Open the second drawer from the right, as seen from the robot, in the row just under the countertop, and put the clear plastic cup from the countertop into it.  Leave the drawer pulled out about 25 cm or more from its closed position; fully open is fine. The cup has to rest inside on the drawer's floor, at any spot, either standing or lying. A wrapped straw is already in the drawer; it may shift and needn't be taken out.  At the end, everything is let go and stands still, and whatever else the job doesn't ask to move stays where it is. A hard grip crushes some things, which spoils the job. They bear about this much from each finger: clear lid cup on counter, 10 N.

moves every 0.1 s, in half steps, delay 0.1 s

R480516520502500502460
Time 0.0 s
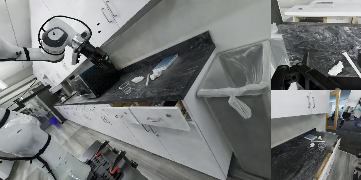C518 R450513435531595504435519573088e346433348

R460530541502498502460
R428554574504498504460
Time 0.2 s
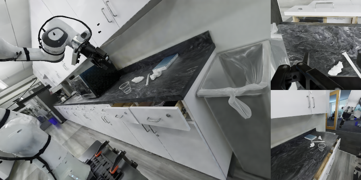C518 R450514436531595504434519573080e346433348

R402574599507498505466
R388586613507498507476
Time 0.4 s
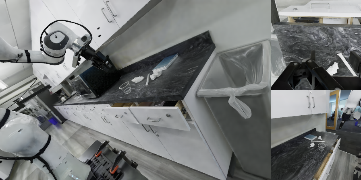C518 R445517441531595505434518573059e347432349

R386590615509500507487
R388590615509500507500
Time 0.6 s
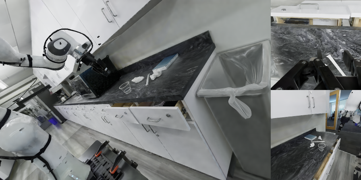C518 R436524450529595507432516572042e348432352

R390588615509500507500
R392588614509500509500
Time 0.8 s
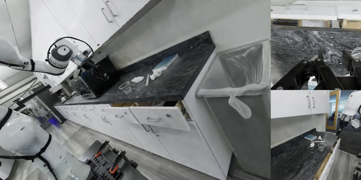C518 R427530458528596509432513572041e350432355

R392588614507500509500
R394586616507500509500
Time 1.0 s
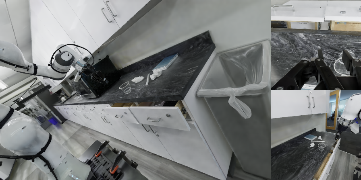C518 R418537466526596511431511572041e353432359

R395584622507500507500
R401590625507498507500
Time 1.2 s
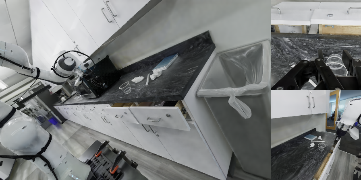C518 R409543474524596513430508571041e356432364

R407598627507498507500
R421616623507500507500
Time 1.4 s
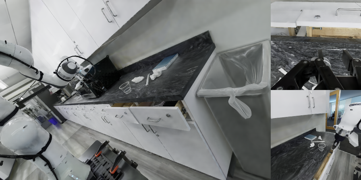C518 R401550481523596514430506571041e360433371

R433630622507500507500
R451632606505500508500
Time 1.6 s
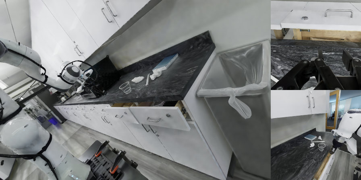C518 R395557489522596516429504570041e365435379

R466626594505500508500
R484602574503502506500
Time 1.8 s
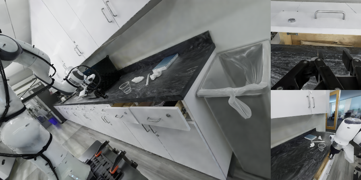C518 R390567495520596517428502570041e371439387

R497578561
R503544544
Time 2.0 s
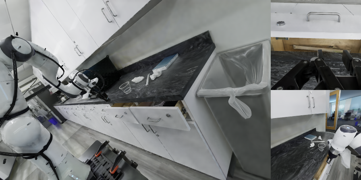C518 R388575499518597517429501570041e376443395

R505518532
R504502522
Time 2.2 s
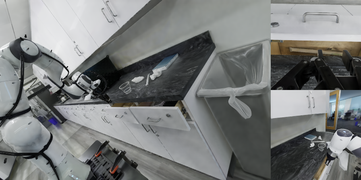C518 R388580502517597517429500570041e378446398

R506494515
R505494510
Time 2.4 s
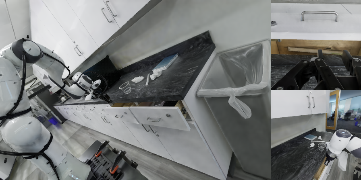C518 R388580503517597518429500570041e378446399

R502498504
hold
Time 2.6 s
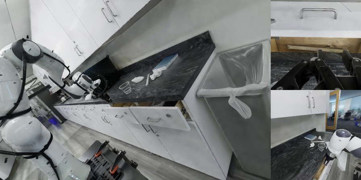C518 R388579504518597519429500571041e378446399

R502504498
R502504498
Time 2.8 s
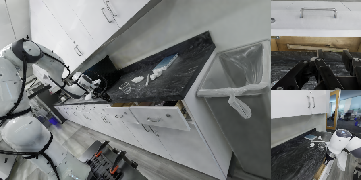C518 R388579504518597519429500571041e378446400

R500504498
hold
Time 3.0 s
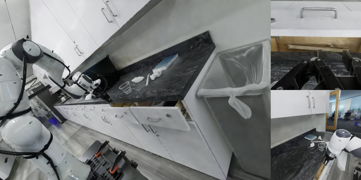C518 R389579504518597518429500571041e378446400

hold
hold
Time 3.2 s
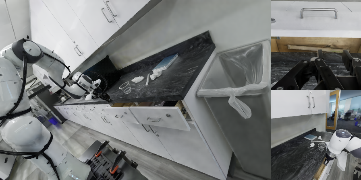C518 R388579504518597518429500571041e378447400

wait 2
R509522507
R518546514
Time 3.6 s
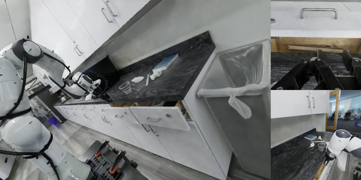C518 R388580504518597518429500571041e378447400

R522576520
R521598526
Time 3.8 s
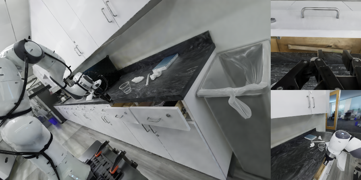C518 R390582504519597518429501571041e379448402

R515598529
R511588529505498506500
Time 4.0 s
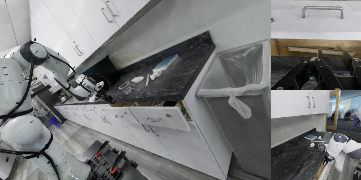C518 R392588505520597517429502571041e381452405

R503562524504498504500
R500540516
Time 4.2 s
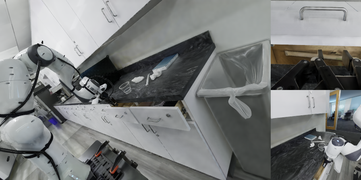C518 R393594506519597517429502571041e382455409

R493518509
R486504502502500504500
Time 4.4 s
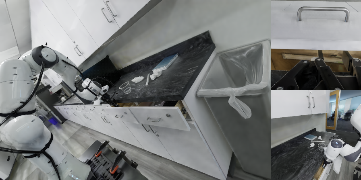C518 R393599507519597517429501570041e383458411

R483498494
R481498488
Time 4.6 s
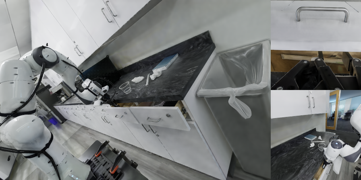C518 R393599507519597517429501570041e383458412

R474498481
R469498475499500506500
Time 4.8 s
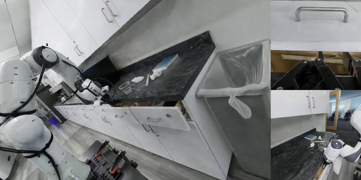C518 R393599507519597517429501571041e383458412

R462500464497500506500
R455500453497500508500
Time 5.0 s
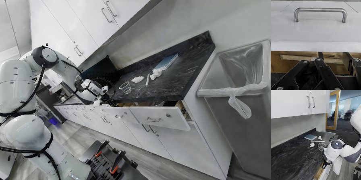C518 R392599507518597518429501570041e383458412

R443500436493500511500
R431502423491500511500
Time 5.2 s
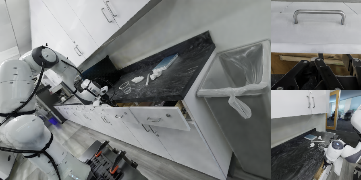C518 R391599507518597518429501570041e382458412

R411502403490500515500
R397502387488502515500
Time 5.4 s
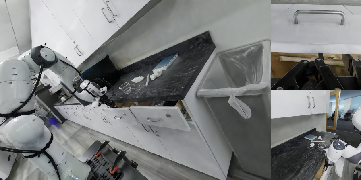C518 R388599504517597516429501570041e381457411

R381502368486502520500
R370502355484502520500
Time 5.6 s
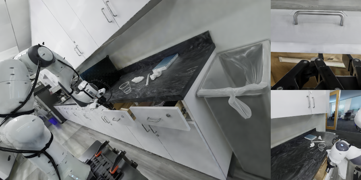C518 R382599499515598514428501570041e380455409

R363504348482502522500
R362504344482502522500
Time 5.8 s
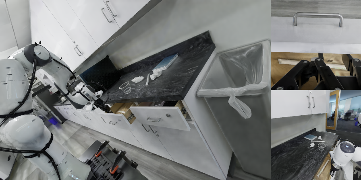C518 R375599492512599511428501570041e378452407

R378504356484502520500
R393504371486502518500
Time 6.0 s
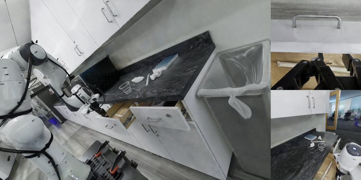C518 R366599483508599507429501570041e376449404

R418502394490502515500
R436502412491502513500
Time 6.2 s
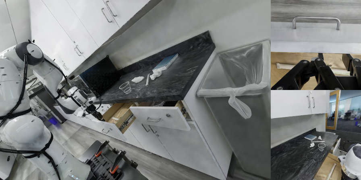C518 R359599476505600503429501570041e374447402

R456502432495502511500
R472502447497500508500
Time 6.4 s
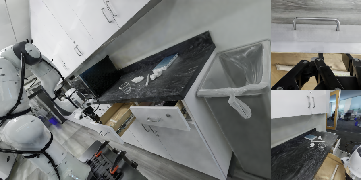C518 R354599472503600502429501570041e373446401

R483488458499500506500
R490476465499502506500
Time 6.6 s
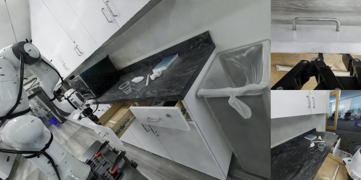C518 R353599471502600501429501570041e373446400

R501440472
R512406477
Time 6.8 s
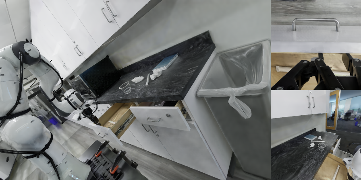C518 R352599470501600501429500571041e373445399

R536374480502498498500
R560356481503498492500
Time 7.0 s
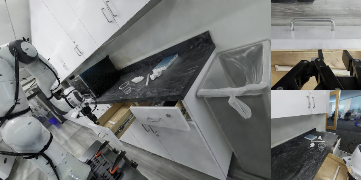C518 R351596471498600501430498571041e373444397

R586354481505496487500
R602360477506496483500
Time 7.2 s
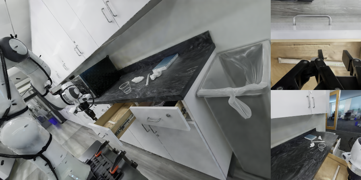C518 R354584473497600502430496571041e369439388

R598384475506498483500
R586410473504498485500
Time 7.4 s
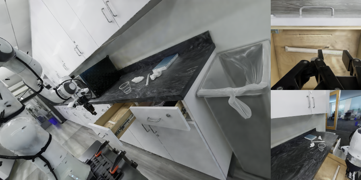C518 R360574474499600504430497571041e363435380

R557446470503498490500
R537472470499498494500
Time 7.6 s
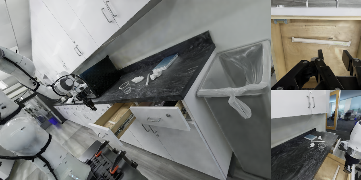C518 R365567474503600506429498571041e358433375

R523490471
R517498474
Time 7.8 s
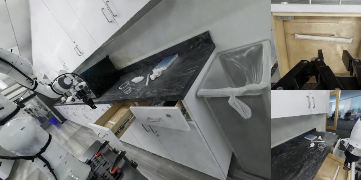C518 R367565473504600506429498571041e356433372

R516498476
R516498478
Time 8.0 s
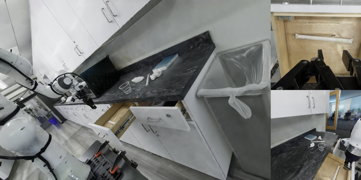C518 R367565473504600506429499571041e355433372

R514496480
R509496487
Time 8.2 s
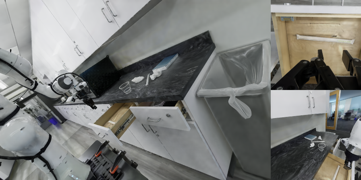C518 R368565471504600505429499570041e355433371

R503496492
R498496498
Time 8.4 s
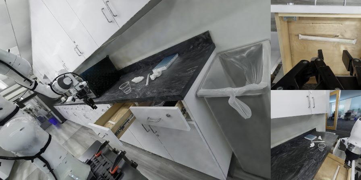C518 R370565470504600505429499570041e354433371

R496498500
R496500502
